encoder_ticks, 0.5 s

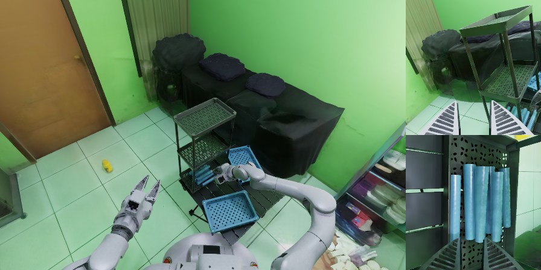R joints 53 -50 -110 -116 9 -25 39, 612 -9 84, 47 39 -79, 61 51 61, 27. L joints 128 53 -158 -146 -158 63 30, 305 267 466, 94 -12 -31, -21 -94 -25, 39. Camera -125 59 1187, 70 2 -72, 5 -100 2
2651,1480,802,723,2150,1764,2493,27,3505,2647,252,382,248,2766,2387,39

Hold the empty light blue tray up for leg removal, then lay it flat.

2669,1421,819,655,2146,1752,2536,28,3384,2665,388,338,361,2748,2283,41
